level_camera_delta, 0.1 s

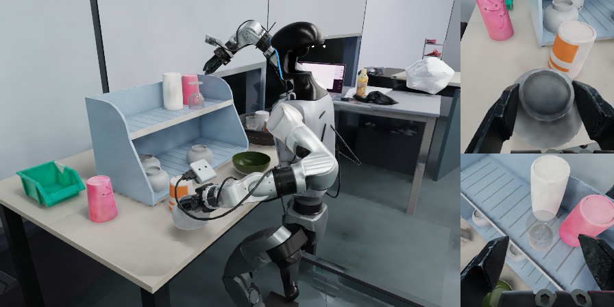R -88 184 1256, -76 65 -10, -13 0 99, 76. L -102 436 758, -65 45 62, 69 -1 73, 56. Camera 528, 0 37 93, 100 0 0

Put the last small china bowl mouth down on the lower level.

L497494500501500502482
